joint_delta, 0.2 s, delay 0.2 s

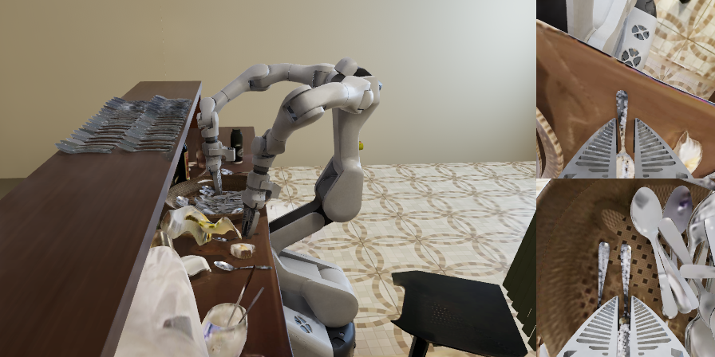R joints 12 -32 -129 -66 -7 50 50, 504 -210 23, -10 1 -99, 15 99 0, 18. L joints -21 53 141 -134 26 21 -59, 404 202 18, 23 10 -97, -38 92 1, 27. Camera 488 1785 814, -10 -93 -34, -99 10 0

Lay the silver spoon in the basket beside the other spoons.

R500500500500500500500501 L500498497504498498501488
